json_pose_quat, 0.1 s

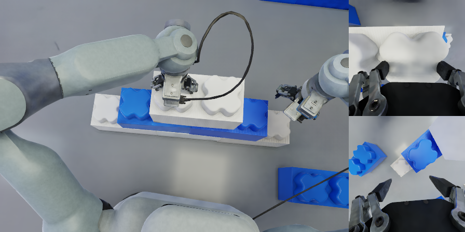R 422 -300 472, 0 0 -100, 52 86 0, 101. L 399 83 522, 0 0 -100, -6 100 0, 92. Camera 149 44 1336, 21 3 -98, 16 -99 0
{"right": {"position": [0.422, -0.300, 0.472], "rotation": [0.002, 0.269, 0.963, 0.001], "gripper": 0.101}, "left": {"position": [0.399, 0.083, 0.522], "rotation": [0.002, 0.031, -1.000, 0.000], "gripper": 0.092}}

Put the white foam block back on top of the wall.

{"right": {"position": [0.422, -0.301, 0.472]}, "left": {"position": [0.399, 0.084, 0.516], "rotation": [0.003, 0.032, -0.999, -0.001], "gripper": 0.075}}
